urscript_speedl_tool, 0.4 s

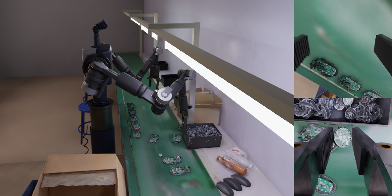R 249 741 1566, 13 99 4, 14 2 -99, 24. L 59 706 2206, -6 100 -3, 75 2 -67, 74. Camera 904, 0 34 94, 100 0 0

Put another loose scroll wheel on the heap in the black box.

speedl(in_tool([0.094, -0.034, 0.083, 0.04, 0.09, 0.02]), a=5) # right
rq_move(193) # right
speedl(in_tool([0.000, 0.000, 0.000, 0.00, 0.00, 0.00]), a=5) # left
rq_move(1) # left
